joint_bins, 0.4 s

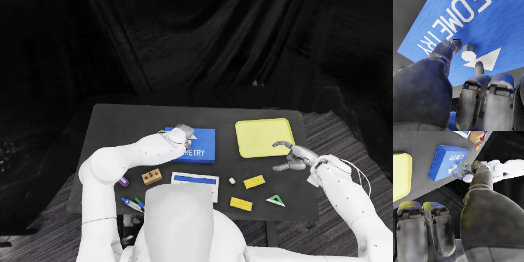R joints 21 -97 49 95 -57 15 20, 388 -369 214, -3 72 -69, -95 20 25, 96, tips -59 -45 200, -61 -157 197, -22 -77 99, -3 -78 93, 16 -85 82. L joints 99 -11 -44 73 -60 -2 -26, 536 7 66, 0 0 -100, 100 -5 0, 39, tips -51 69 199, -52 118 198, -28 75 100, -8 77 94, 9 86 86. Camera 78 -28 1154, 43 -1 -90, -1 -100 0

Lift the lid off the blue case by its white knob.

128 128 128 128 128 128 128 255 128 128 128 128 128 128 128 128 128 128 128 128 128 128 128 129 133 121 126 134 123 130 63 131 133 126 131 121 126 128 128 128 128 128 128 128 128 128
